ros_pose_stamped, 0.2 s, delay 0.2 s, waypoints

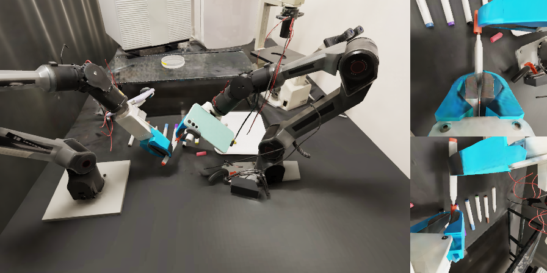R 150 -6 56, 30 60 -74, 29 68 67, 9. L 65 39 59, 1 -55 -83, -33 -79 52, 10. Camera -499 -22 569, 78 -8 -62, -11 -99 -1
right_pose: {position: {x: 0.1499, y: -0.0059, z: 0.0555}, orientation: {x: 0.193, y: 0.913, z: 0.348, w: 0.088}}
right_gripper: {position: 0.0093}
left_pose: {position: {x: 0.0653, y: 0.0390, z: 0.0595}, orientation: {x: 0.945, y: -0.157, z: 0.055, w: 0.282}}
left_gripper: {position: 0.0097}

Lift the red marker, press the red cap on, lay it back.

right_pose: {position: {x: 0.1283, y: 0.0065, z: 0.0576}, orientation: {x: 0.192, y: 0.913, z: 0.356, w: 0.060}}
right_gripper: {position: 0.0000}
left_pose: {position: {x: 0.0656, y: 0.0393, z: 0.0595}, orientation: {x: 0.945, y: -0.159, z: 0.054, w: 0.280}}
left_gripper: {position: 0.0000}
